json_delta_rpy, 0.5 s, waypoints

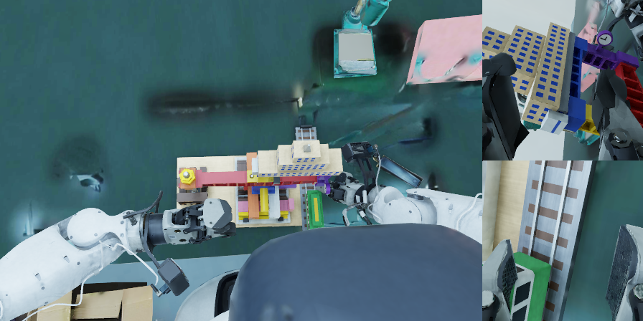R 367 -175 43, 48 50 -72, 16 -86 -49, 59. L 261 68 289, 1 -100 9, -37 -9 -93, 43. Camera 170 52 1050, 26 -2 -97, -7 -100 0

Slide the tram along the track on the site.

{"right": {"position": {"x": -8.6, "y": 0.5, "z": -2.3}, "rotation": {"roll": -0.2, "pitch": 0.4, "yaw": 0.2}, "grip": 0.48}, "left": {"position": {"x": 0.0, "y": 0.0, "z": -0.1}, "rotation": {"roll": 0.0, "pitch": 0.3, "yaw": -0.3}}}
